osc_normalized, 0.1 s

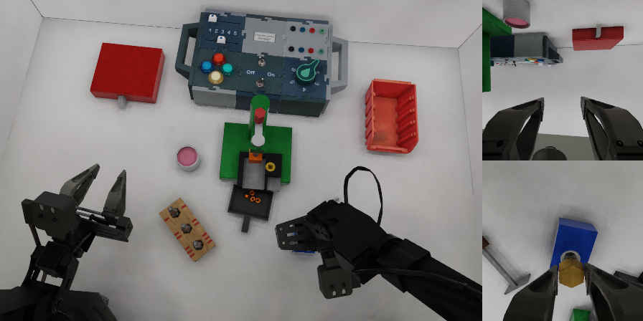R 227 -127 70, 0 0 -100, -25 97 0, 24. L 288 253 185, 94 -15 -31, 16 99 0, 45. Camera 154 16 774, 29 1 -96, 9 -100 1

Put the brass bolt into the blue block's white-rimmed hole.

[-0.001, 0.002, -0.019, 0.000, 0.000, 0.000, 1.00, 0.000, 0.000, 0.000, 0.000, 0.000, 0.000, -0.33]
